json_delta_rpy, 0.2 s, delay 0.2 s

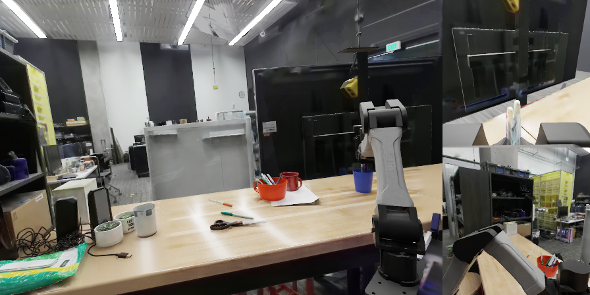R 237 -578 169, 38 -92 5, -92 -38 0, 16. Camera -109 558 359, 76 -64 -11, -65 -76 -8

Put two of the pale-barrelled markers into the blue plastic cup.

{"arm": {"position": {"x": -0.2, "y": 0.0, "z": -9.8}, "rotation": {"roll": -0.1, "pitch": 0.0, "yaw": -0.1}, "grip": 0.14}}
